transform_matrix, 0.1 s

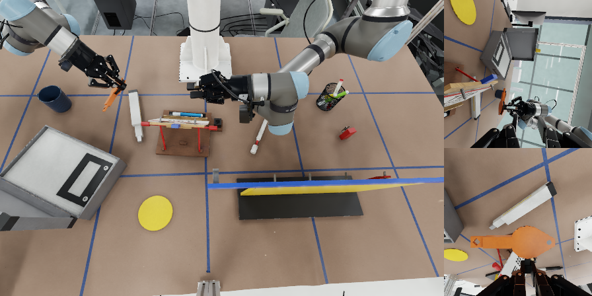R 321 -302 204, 16 59 -79, -92 38 9, 14. L 440 -39 314, -6 -99 -13, 13 -13 98, 40. Camera 849 3 804, -41 7 -91, 6 100 5
right matrix: -0.357 -0.920 0.162 0.321 -0.713 0.380 0.589 -0.302 -0.603 0.095 -0.792 0.204; gripper: 0.014
left matrix: 0.989 0.131 -0.061 0.440 -0.044 -0.134 -0.990 -0.039 -0.138 0.982 -0.126 0.314; gripper: 0.040

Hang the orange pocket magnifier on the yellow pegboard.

right matrix: -0.291 -0.946 0.141 0.339 -0.430 0.261 0.864 -0.234 -0.855 0.191 -0.483 0.282; gripper: 0.000
left matrix: 0.953 0.255 -0.165 0.414 -0.170 -0.005 -0.985 -0.076 -0.252 0.967 0.039 0.323
